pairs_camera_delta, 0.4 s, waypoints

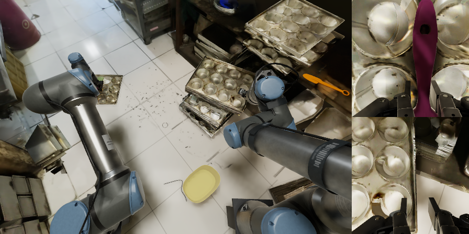R 360 -88 787, 26 -1 97, 87 44 -23, 29. L -572 -204 1207, 2 45 90, -100 -2 3, 27. Camera 1007, -1 -44 -90

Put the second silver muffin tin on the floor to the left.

R: position x=+1 y=+0 z=+4 rotation rx=+0.0 ry=-0.1 rz=+0.0 grip=+1 | L: position x=+0 y=+1 z=+2 rotation rx=+0.0 ry=-0.1 rz=-0.1 grip=-26
